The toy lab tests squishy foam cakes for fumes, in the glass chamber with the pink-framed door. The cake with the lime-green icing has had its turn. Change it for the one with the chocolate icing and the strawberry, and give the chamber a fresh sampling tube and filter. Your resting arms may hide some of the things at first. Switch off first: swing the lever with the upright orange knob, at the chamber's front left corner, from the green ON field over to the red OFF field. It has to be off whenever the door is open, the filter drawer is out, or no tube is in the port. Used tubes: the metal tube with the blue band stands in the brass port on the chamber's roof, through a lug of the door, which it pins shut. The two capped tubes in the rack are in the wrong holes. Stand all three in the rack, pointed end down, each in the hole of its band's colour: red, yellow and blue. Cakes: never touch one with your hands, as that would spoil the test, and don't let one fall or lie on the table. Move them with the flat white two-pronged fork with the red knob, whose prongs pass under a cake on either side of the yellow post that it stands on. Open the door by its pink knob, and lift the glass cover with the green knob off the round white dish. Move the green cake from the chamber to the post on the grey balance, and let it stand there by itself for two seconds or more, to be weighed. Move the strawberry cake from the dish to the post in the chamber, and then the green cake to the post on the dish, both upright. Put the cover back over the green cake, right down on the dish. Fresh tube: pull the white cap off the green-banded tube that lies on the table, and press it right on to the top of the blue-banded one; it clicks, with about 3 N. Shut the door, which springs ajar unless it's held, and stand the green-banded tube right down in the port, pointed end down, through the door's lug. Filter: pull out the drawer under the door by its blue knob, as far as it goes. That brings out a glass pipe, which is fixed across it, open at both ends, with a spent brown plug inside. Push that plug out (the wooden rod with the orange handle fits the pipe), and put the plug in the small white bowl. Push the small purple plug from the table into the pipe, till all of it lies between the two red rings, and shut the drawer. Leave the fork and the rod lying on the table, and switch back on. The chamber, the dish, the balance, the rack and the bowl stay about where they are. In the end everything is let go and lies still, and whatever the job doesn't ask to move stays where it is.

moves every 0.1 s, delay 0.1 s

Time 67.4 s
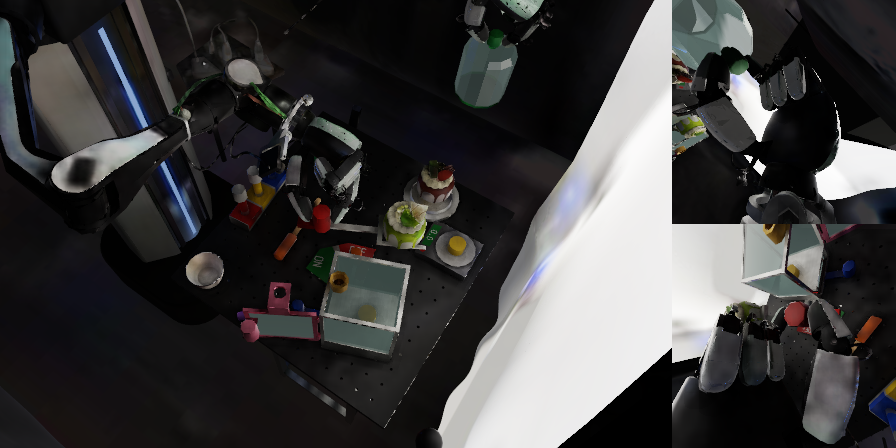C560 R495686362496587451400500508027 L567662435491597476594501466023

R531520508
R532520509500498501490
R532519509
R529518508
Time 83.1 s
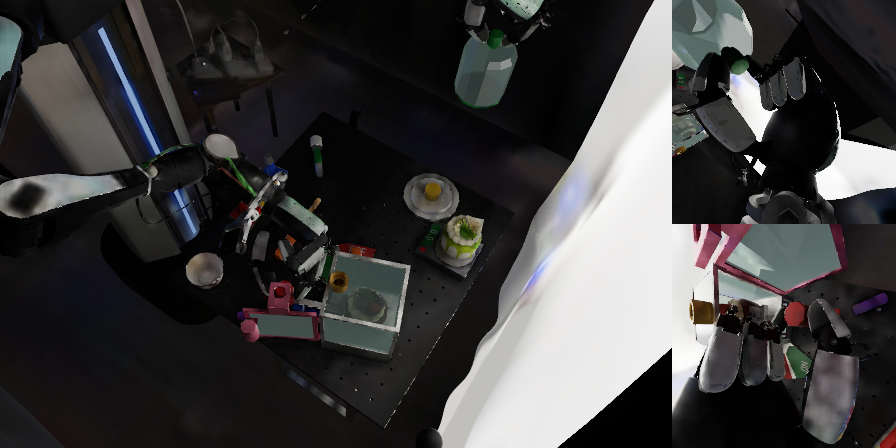C560 R478703337490587451402500519027 L567662435491597476594501466023

R501507501
R500503501
hold
hold
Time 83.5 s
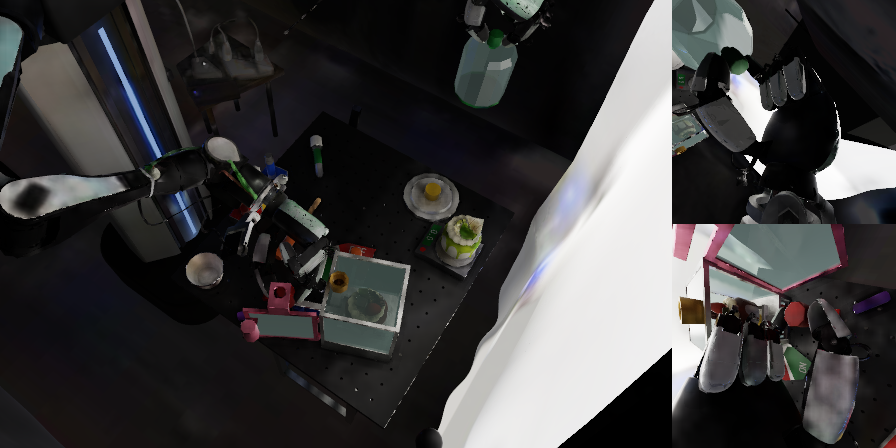C560 R478705337490587451402499519027 L567662435491597476594501466023

R492501503
R483501505
R471501507
R463500507
R471500504
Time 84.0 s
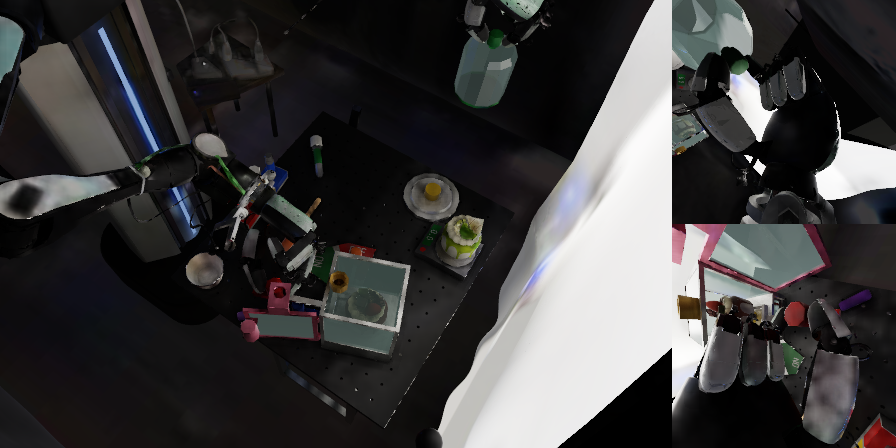C560 R472705339491587452402500518027 L567662435491597476594501466023

R470500504
R466499506
R472499504
R469485509500502503490
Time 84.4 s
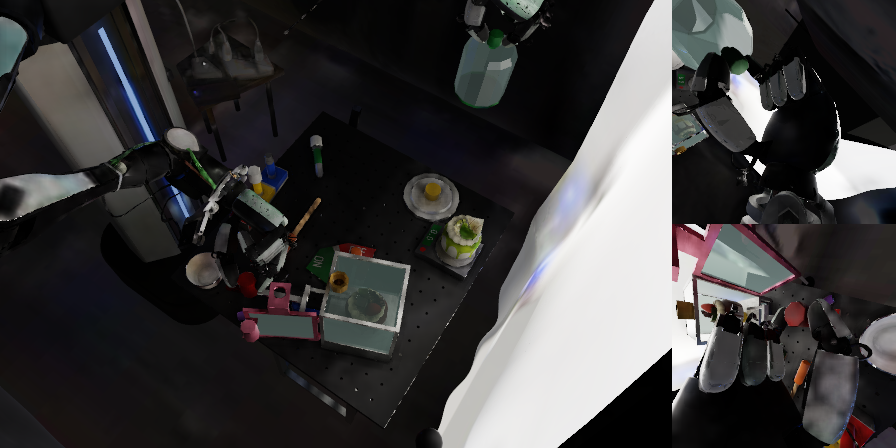C560 R460705342491587452402500518027 L567662435491597476594501466023

R465469516500503503490
R469454519499503500490
R476447520498502498490
R492449525499499496490
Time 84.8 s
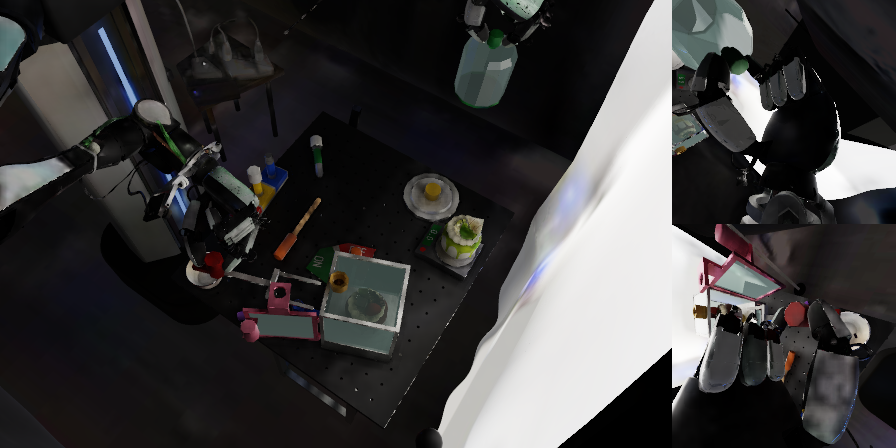C560 R449693347486585450402496521027 L567662435491597476594501466023

R504456530501496495490
R518472532502494495490
R527484531503493496490
R531491530503492498490
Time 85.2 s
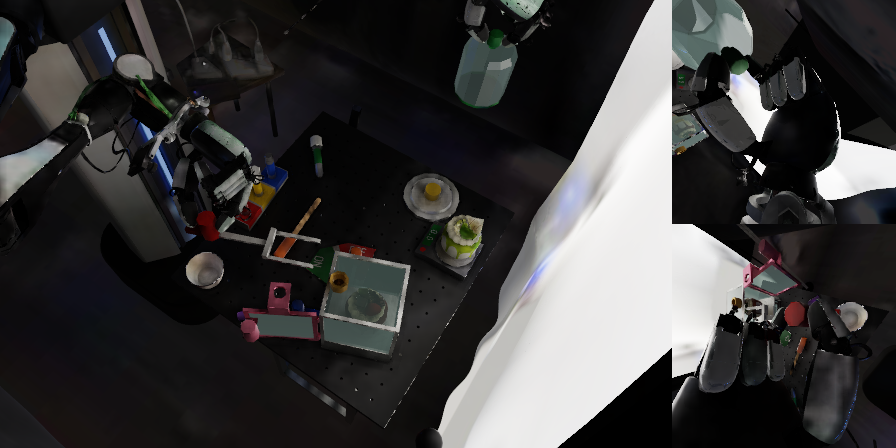C560 R451678356492586449402502518027 L567662435491597476594501466023

R521495520502495499490
R523501517
R528506518
R535506520
